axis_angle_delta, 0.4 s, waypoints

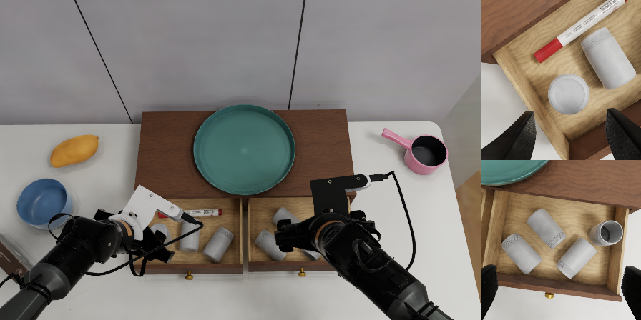R 308 -154 204, 43 4 -90, 10 -100 0, 98. L 324 164 129, 30 -18 -94, -53 -85 -1, 52. Camera 76 -25 969, 43 0 -90, -2 -100 -2

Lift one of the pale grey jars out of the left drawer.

right position: 1.3 2.4 1.3; rotation: 0.74 0.30 -0.60 20.0; gripper: 8.7
left position: 1.2 -0.7 -4.3; rotation: 0.96 -0.21 0.17 0.1; gripper: 5.1
